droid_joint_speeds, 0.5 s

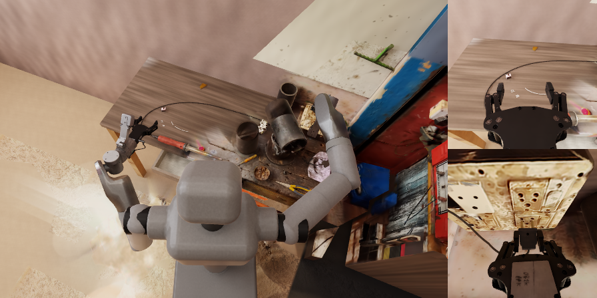R joints 77 49 -73 -52 -70 -52 37, 633 -479 104, 50 -19 -85, 35 94 0, 30. L joints 3 13 -30 -125 -5 50 -47, 465 325 198, 93 -28 -26, -28 -96 5, 70. Camera -172 -20 1197, 46 0 -89, 5 -100 2

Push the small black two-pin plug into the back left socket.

[-0.02, 0.00, -0.01, 0.01, -0.02, 0.03, -0.03, 1.00, 0.00, 0.00, 0.00, 0.00, 0.00, 0.00, 0.00, 0.00]
